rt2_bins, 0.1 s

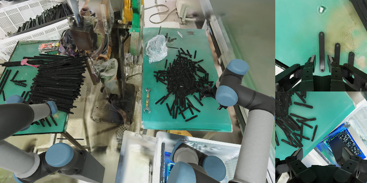R 318 -386 313, -3 -1 -100, -66 -75 2, 85. L 231 679 29, 0 0 -100, 70 -71 0, 27. Camera -148 -15 1101, 54 4 -84, 9 -100 1

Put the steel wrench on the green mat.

0 128 128 128 128 128 128 0 130 123 144 128 128 128 175
